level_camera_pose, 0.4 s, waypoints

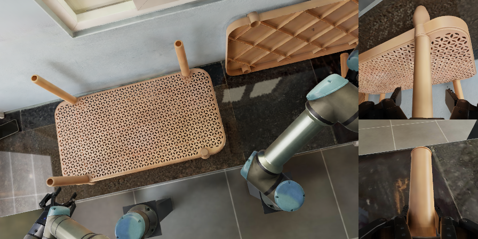R 665 1479 382, -2 81 -58, -100 -1 3, 41. L -627 1257 -73, 24 57 79, -95 -3 31, 69. Camera 1546, -11 98 18, 99 11 0
R666870346498581442400499503041 L343814232524557579405497531069

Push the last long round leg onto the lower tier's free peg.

R644851343511579440401513500001 L343814232524557579405497531070
